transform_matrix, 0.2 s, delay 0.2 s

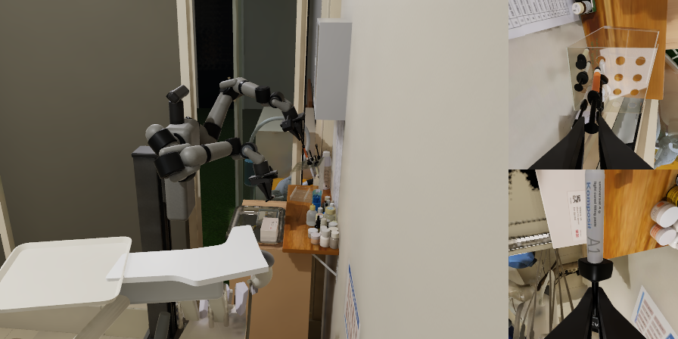R 385 -243 149, 28 -23 -93, 96 -2 29, 4. L 493 87 288, 42 3 -91, -89 20 -41, 11. Camera 487 -1752 810, -10 93 -34, 99 10 0
right matrix: 0.085 0.958 0.275 0.385 0.973 -0.020 -0.231 -0.243 -0.216 0.288 -0.933 0.149; gripper: 0.004
left matrix: -0.173 -0.891 0.421 0.493 -0.979 0.203 0.028 0.087 -0.111 -0.407 -0.907 0.288; gripper: 0.011

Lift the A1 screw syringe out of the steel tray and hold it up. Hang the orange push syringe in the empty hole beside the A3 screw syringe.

right matrix: 0.086 0.957 0.276 0.385 0.973 -0.021 -0.231 -0.243 -0.215 0.288 -0.933 0.149; gripper: 0.000
left matrix: -0.175 -0.892 0.417 0.496 -0.979 0.204 0.028 0.086 -0.110 -0.403 -0.908 0.280; gripper: 0.006
